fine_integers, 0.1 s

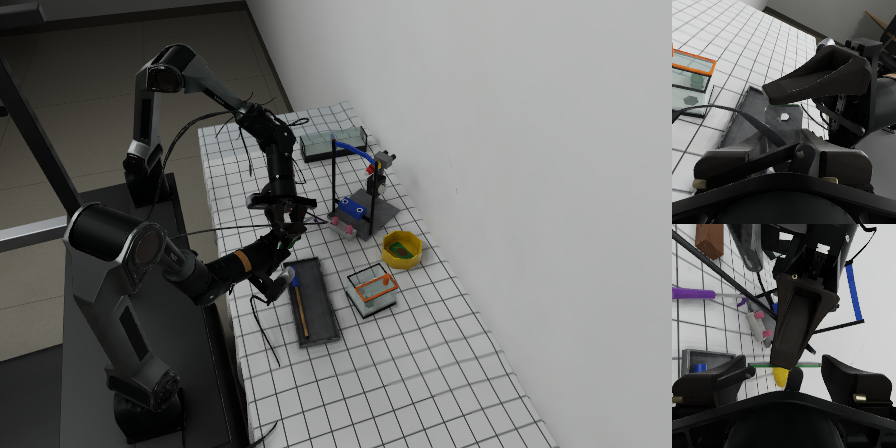R 292 -59 125, 82 49 -28, 40 -15 90, 81. L 290 -42 129, -10 -88 -47, -92 -11 38, 29. Camera 199 -694 836, 20 67 -72, 96 -28 0
29181,-5870,12519,14129,17311,15727,8053,28955,-4190,12878,17331,-12237,6138,2921

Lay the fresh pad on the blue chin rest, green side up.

29181,-5870,12516,14111,17322,15729,7746,28949,-4187,12871,17312,-12245,6151,0
